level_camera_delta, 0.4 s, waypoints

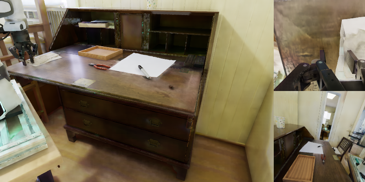R -579 295 868, -1 100 -1, 48 2 88, 35. Camera 302, 0 47 88, 100 -1 0

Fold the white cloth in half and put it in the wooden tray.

R501497497500499499465
